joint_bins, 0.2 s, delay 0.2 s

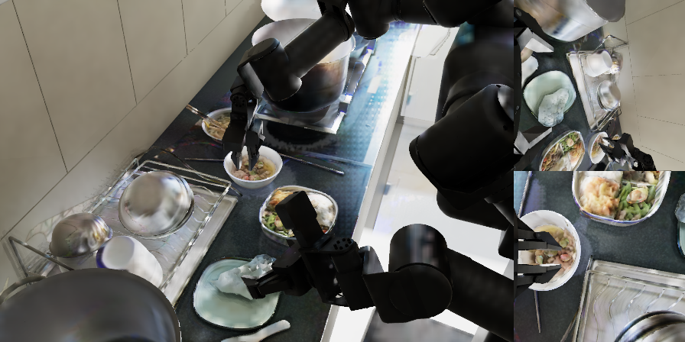R joints -80 -17 103 -80 -13 48 59, 492 -48 85, 1 0 -100, 97 25 1, 23. L joints 52 9 41 -159 22 48 -32, 263 320 214, 79 -24 -56, -28 -96 0, 107. Camera 9 846 913, 34 -68 -64, -90 -45 -1

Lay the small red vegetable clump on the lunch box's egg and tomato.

130 129 128 132 129 126 127 51 128 128 128 128 128 128 128 255
